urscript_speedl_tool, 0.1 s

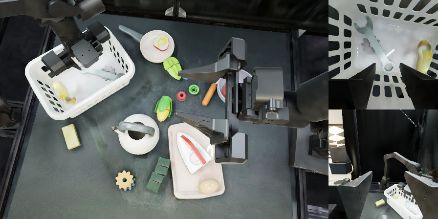R 35 321 112, -99 -13 9, 9 1 100, 61. L -227 625 319, 3 99 -13, -73 -6 -68, 44. Camera 712, 2 96 27, 100 -2 0

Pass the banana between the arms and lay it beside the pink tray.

speedl(in_tool([0.000, 0.000, 0.000, 0.00, 0.00, 0.00]), a=5) # right
rq_move(75) # right
speedl(in_tool([0.023, 0.111, 0.074, -0.58, -0.03, -0.19]), a=5) # left
rq_move(121) # left
